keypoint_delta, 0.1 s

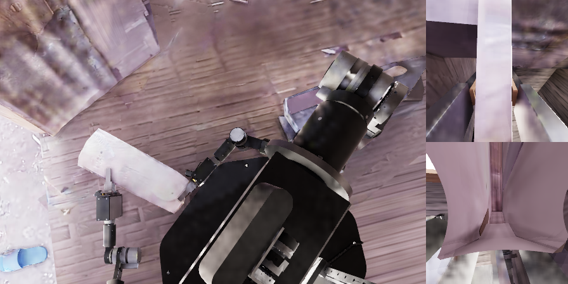R -107 1222 106, -67 14 -73, 6 99 13, 25. L -368 1225 196, -3 -13 99, -5 -99 -13, 25. Camera 1359, 0 97 24, 100 0 0

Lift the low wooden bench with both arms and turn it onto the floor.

R501502499500506501499495500 L500503500500506501500496500
